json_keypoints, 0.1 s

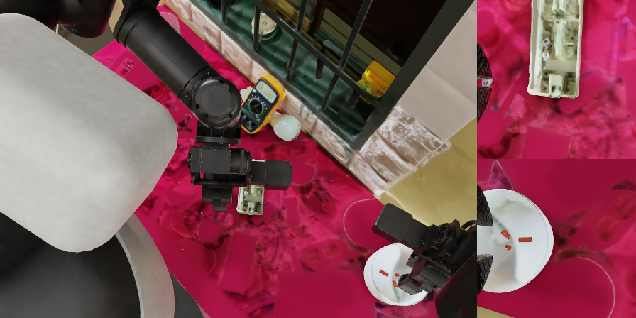R 407 -349 108, 0 -1 -100, 97 26 0, 28. L 249 16 57, -1 0 -100, -72 -69 1, 6. Camera 119 -177 939, 24 25 -94, 73 -69 0
{"right": {"points": [407.0, -347.7, 227.7, 384.3, -354.9, 107.7, 430.4, -342.6, 107.7]}, "left": {"points": [250.9, 16.8, 177.3, 240.1, 7.5, 57.4, 258.9, 25.4, 57.1]}}

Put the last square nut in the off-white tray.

{"right": {"points": [406.9, -347.4, 227.5, 384.1, -354.6, 107.5, 430.1, -342.4, 107.5]}, "left": {"points": [284.5, 18.2, 174.2, 276.9, 11.0, 54.2, 291.3, 24.9, 54.1]}}
